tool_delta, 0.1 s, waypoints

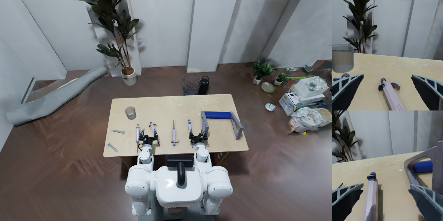R 230 1289 654, -2 25 97, 99 14 -2, 75. L -155 1268 654, 4 14 99, 99 -11 -2, 79. Camera 1381, -1 83 55, 100 1 0

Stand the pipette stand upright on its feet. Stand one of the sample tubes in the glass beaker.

R541494500497487510488 L502485499493491514494
